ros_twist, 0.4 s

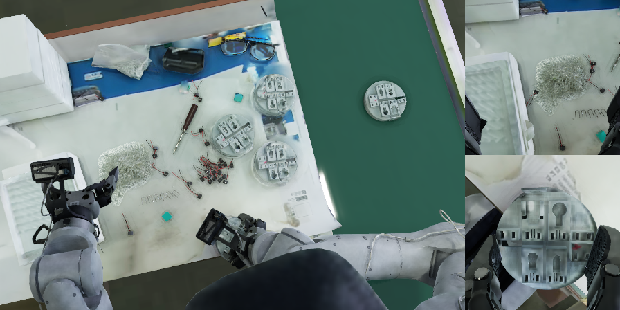R 247 -13 59, 31 30 -90, 67 -74 -2, 86. L 456 244 211, 80 -11 -59, -15 -99 -1, 121. Camera 203 10 1148, 21 -7 -98, -30 -95 0

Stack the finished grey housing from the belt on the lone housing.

right_twist: {linear: {x: 0.015, y: 0.013, z: -0.001}, angular: {x: 0.00, y: -0.01, z: 0.00}}
right_gripper: {position: 0.062}
left_twist: {linear: {x: 0.000, y: 0.000, z: 0.000}, angular: {x: 0.00, y: 0.00, z: 0.00}}
left_gripper: {position: 0.121}
